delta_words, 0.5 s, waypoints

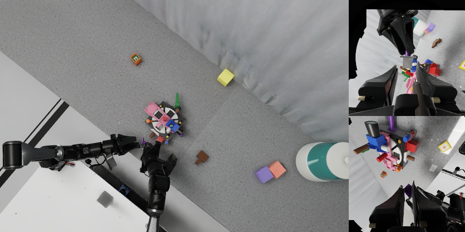R -94 1339 94, -18 77 61, -46 48 -75, 13. L -153 1356 112, 99 -2 17, 9 90 -42, 39. Camera 1503, 1 99 16, 100 -1 0

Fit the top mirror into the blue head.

R right 23 up 3 away 27 tipaway 5 ccw 24 tipright 22 close 13 L left 3 down 14 away 24 tipnear 30 ccw 7 tipleft 11 open 1
